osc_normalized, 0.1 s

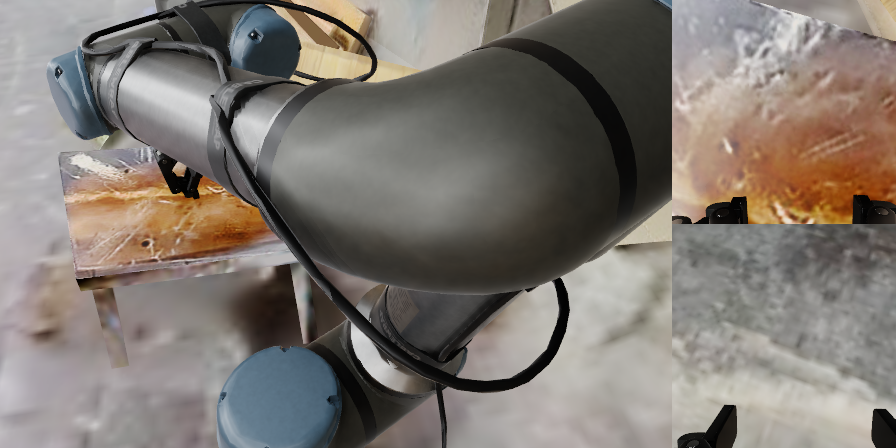R 380 -374 417, 48 -3 -88, -1 -100 2, 88. L 84 641 182, 0 0 -100, 99 -12 0, 59. Camera -127 -19 770, 37 63 -68, 86 -51 0

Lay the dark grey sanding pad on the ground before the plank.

[0.000, 0.000, 0.000, 0.000, 0.000, 0.000, -1.00, 0.000, -0.001, 0.045, 0.000, 0.000, 0.000, -0.29]
